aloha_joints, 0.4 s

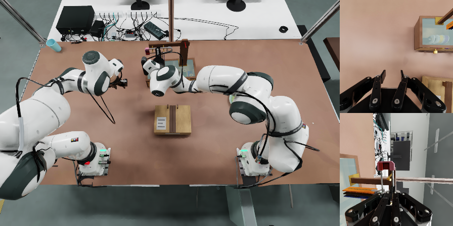R joints 55 42 2 -81 -105 122 34, 619 88 297, 99 3 -11, 11 1 99, 6. L joints 11 -30 -42 -153 -21 138 -19, 386 333 219, 21 1 -98, 7 -100 0, 50. Camera -110 8 1027, 37 1 -93, 0 -100 -1
[0.189, -0.528, -0.740, -2.668, -0.363, 2.403, -0.325, 0.57, 0.957, 0.730, 0.031, -1.405, -1.831, 2.131, 0.593, 0.07]

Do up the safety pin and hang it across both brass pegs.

[0.189, -0.528, -0.740, -2.668, -0.363, 2.403, -0.325, 0.57, 0.957, 0.730, 0.031, -1.405, -1.831, 2.130, 0.593, 0.27]
